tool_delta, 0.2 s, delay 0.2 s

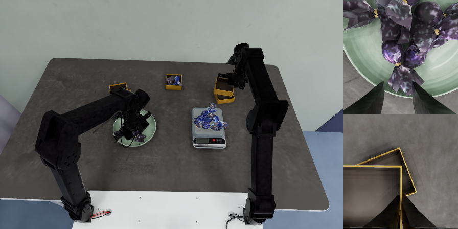R 295 718 640, 5 96 26, 98 1 -22, 2. L -146 759 401, 0 100 -1, 73 1 68, 31. Camera 827, 0 83 55, 100 0 0

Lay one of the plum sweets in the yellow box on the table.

R500503498498500501498 L498499524500500494499
